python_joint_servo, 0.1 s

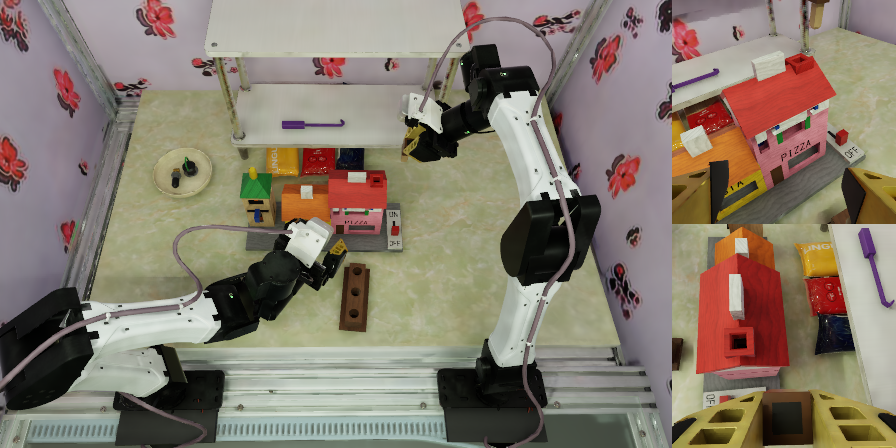R joints 7 112 113 -75 -40 -74, 405 -153 243, 15 66 -74, 99 -9 12, 19. L joints -65 72 30 25 -30 -4, 239 13 191, 82 -50 -27, -54 -83 -10, 61. Camera -166 -4 952, 49 -1 -87, -1 -100 0
right.servo_j([0.118, 1.949, 1.978, -1.303, -0.693, -1.294])
right.gripper.move(0.019)
left.servo_j([-1.129, 1.251, 0.519, 0.429, -0.530, -0.063])
left.gripper.move(0.061)

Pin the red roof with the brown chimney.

right.servo_j([0.215, 1.892, 1.980, -1.296, -0.680, -1.214])
right.gripper.move(0.000)
left.gripper.move(0.060)
